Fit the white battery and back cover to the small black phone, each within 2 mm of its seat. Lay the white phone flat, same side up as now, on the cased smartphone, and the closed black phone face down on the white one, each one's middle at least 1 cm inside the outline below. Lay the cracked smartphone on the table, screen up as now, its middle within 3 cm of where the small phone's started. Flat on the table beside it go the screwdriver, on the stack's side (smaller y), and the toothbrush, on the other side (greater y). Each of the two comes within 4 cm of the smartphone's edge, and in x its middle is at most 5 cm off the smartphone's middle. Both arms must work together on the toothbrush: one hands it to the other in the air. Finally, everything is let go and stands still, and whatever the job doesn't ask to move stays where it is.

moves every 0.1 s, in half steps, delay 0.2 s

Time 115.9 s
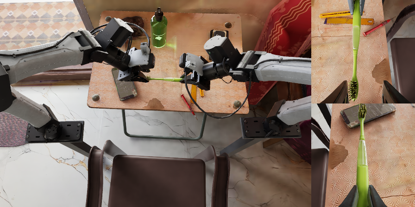C570 R520697343425566506511503599012 L491689342568573490491495400037

R488472501504496509500 L515488517509498494500
R488474501504496509500 L515488517509498494500
R488472501504496509500 L517488516509498494500
R488474501504496509500 L517488516508498492500
R488474501504496509500 L517488516508498492500
R488474501504496509500 L515488517509498494500
R488474501504496509500 L515488517509498494500
R488474501504496509500 L515488517509498494500
R488476501504498509500 L517488516509498494500
R492480500504498507500 L517488516508498492500
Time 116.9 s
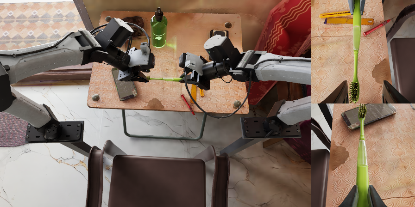C570 R519696343425566506510502599012 L491689342568573490491495400037

R496486501503500505500 L515488517509498494500
R496488499 L514488515509498494500
R496490501 L514488515509498494500
R498492499 L514488515509498494500
R498492499 L514488515509498494500
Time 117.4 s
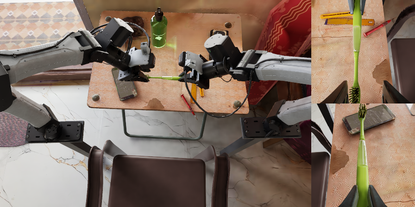C570 R518695343423564506509501600012 L492689343568573491491495400037

R498492499 L516492514509498494500
R498492500 L520496514508498492500
R498494500 L528508512506500492500
R498494500 L533520508502500493500
R498496500 L534530506500502494500
R500496500 L536532505500502494500
R500496498 L534528504500502494500
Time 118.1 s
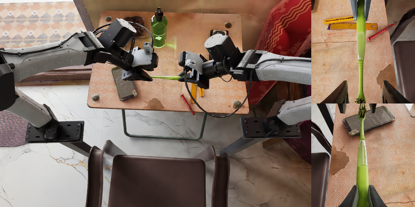C570 R518694343423563506509501600012 L495690344570571492491498400037

L535526499500502492500
L532522498500500494500
L531520498500500494500
L525516500
L517512502
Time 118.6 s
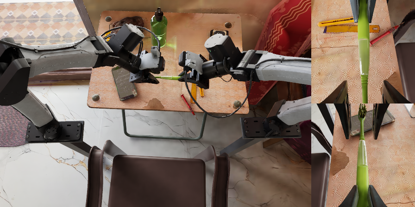C570 R518694343423563506509501600012 L501696344570570490489497401037

L513506503
L509504502
L506504500501498498495
L504506501501498498495
L504506501500498498490
